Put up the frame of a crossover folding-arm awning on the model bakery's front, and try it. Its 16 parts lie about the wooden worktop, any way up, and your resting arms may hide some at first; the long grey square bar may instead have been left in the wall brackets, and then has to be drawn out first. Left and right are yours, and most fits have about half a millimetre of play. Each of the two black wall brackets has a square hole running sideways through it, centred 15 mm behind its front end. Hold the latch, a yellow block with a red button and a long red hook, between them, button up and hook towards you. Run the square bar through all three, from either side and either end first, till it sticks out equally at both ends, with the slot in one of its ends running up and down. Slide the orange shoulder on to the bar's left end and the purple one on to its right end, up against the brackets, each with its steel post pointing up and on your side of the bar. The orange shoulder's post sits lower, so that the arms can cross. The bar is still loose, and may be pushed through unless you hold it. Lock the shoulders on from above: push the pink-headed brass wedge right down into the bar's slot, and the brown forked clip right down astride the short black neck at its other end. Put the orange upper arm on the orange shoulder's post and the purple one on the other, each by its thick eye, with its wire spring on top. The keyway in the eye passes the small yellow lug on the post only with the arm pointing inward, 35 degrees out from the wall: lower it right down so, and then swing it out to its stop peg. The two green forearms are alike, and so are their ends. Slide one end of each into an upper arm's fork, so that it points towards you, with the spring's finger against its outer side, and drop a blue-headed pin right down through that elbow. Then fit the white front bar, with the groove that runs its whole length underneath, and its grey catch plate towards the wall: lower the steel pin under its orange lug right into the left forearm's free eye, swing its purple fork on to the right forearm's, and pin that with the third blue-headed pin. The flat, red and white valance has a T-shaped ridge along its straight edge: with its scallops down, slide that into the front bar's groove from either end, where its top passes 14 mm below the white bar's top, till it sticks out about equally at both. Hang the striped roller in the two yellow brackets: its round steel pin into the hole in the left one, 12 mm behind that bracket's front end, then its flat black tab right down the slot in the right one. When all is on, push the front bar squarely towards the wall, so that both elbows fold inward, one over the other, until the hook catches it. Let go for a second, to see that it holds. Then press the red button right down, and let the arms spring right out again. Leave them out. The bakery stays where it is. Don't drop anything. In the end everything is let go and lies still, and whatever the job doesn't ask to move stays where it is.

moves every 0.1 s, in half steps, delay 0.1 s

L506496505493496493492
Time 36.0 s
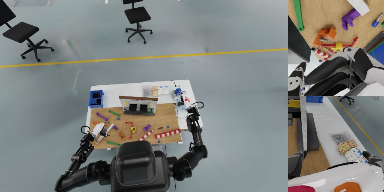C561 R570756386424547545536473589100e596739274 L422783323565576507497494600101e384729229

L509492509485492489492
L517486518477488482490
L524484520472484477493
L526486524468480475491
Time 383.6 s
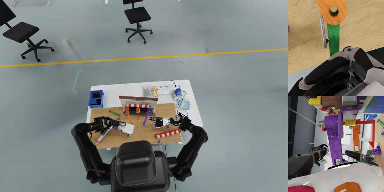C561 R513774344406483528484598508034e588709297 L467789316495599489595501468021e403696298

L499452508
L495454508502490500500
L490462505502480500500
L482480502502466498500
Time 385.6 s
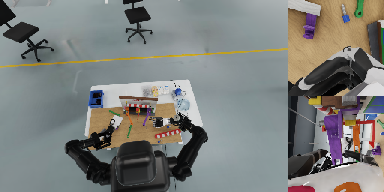C561 R513774344406483528484598508034e588709297 L444795343512598513539483590022e388723276

L452592542487448493500e574622456
L479578532489464493500
L497548540495476494500
L494526544500484498500
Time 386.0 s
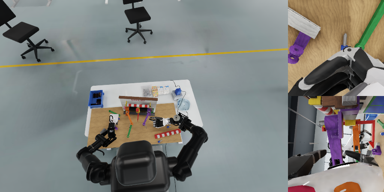C561 R513774344406483528484598508034e588709297 L435809354511599511508488599022e399744269

L497520536500490498500e543526508
L500512518e528522496
L507518493
L501508492
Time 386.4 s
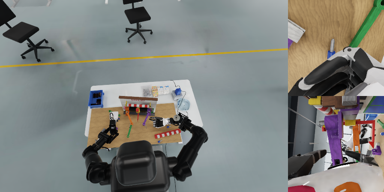C561 R513774344406483528484598508034e588709297 L434811360512598513501487599022e406748271

L496504496
L496504496
L498504496
L498502498
hold
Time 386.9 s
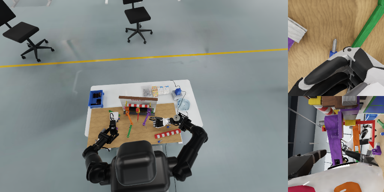C561 R513774344406483528484598508034e588709297 L434812359512599512501488599022e406748271

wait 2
L498512500
L498524500
L500524498
L504522498e521516492
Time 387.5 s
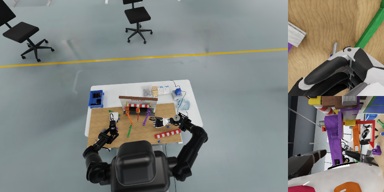C561 R513774344406483528484598508034e588709297 L434814359511599512501488599022e407749271

L502524500e523518492
L507530493
L504522496
L504518500
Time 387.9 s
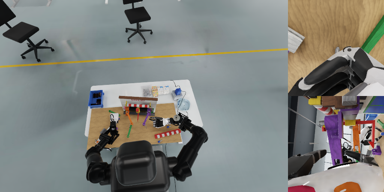C561 R513774344406483528484598508034e588709297 L433819359511599512501488599022e410751270

L504512500502500502493
L504504502502500502493
L504500500500500500480
L504500500500500498482
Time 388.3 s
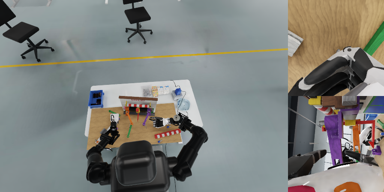C561 R513774344406483528484598508034e588709297 L433821359511599512501487599019e411752270

L504500502500500500488
L502500502500500500488
L502500500500500500488
L502494500
L502490500
L500480500
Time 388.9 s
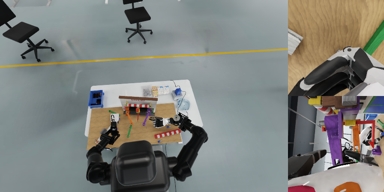C561 R513774344406483528484598508034e588709297 L434821359511599512501488599016e411752270

L496472502
L496470502
L494472499
L494476499
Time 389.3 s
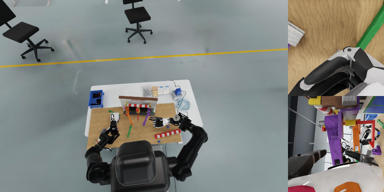C561 R513774344406483528484598508034e588709297 L435815359511599512501487599016e409751270

L494488499
L496498498e503506492
Le503506492
L504504496
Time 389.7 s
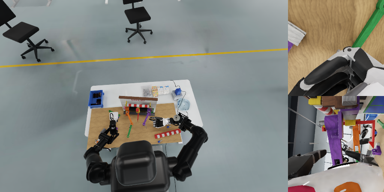C561 R513774344406483528484598508034e588709297 L433813360510599513501487599016e408750269

L504502498
hold
hold
hold
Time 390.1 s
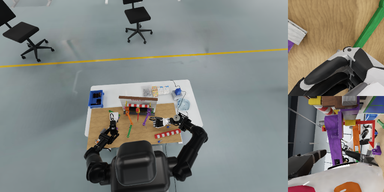C561 R513774344406483528484598508034e588709297 L434813359511599512501487599016e408751269

hold
L502482498500502496490
L504462496499502494490
L513444487498504482490
L526432478495506469490
L533432469493510461490e478500458
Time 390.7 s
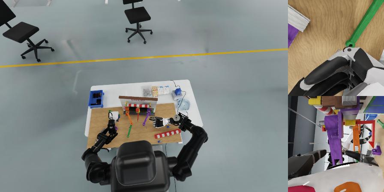C561 R513774344406483528484598508034e588709297 L438804358522597510502489599016e405750266

L537434465492512455490e484504456
L546448454488512451490
L544448460490512453490
L542450461492512453490
